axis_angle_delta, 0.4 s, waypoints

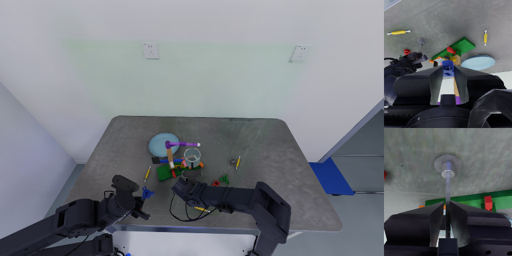R 277 -28 77, 63 4 -78, -7 100 -1, 6. L 153 161 219, 58 -28 -77, 44 90 -1, 14. Camera -75 -39 849, 70 1 -71, 2 -100 0

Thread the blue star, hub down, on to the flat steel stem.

right position: 0.3 0.2 -0.2; rotation: 0.81 -0.57 -0.16 1.1; gripper: 0.0
left gripper: 0.0
